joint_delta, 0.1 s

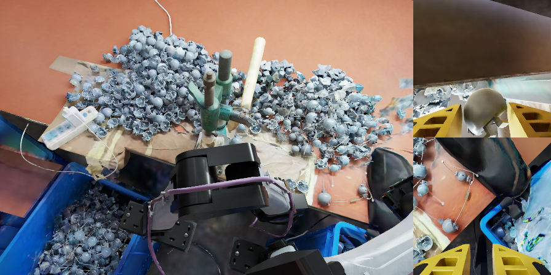R joints -49 69 68 -65 -2 -3, 180 -358 208, 29 -29 -91, -71 -71 0, 13. L joints -66 114 55 -44 -59 79, 239 -25 29, 73 46 -51, -50 86 7, 33. Camera -35 1 702, 44 14 -88, 31 -95 0

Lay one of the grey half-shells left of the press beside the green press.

R500500500500500500499 L502498495477494501496
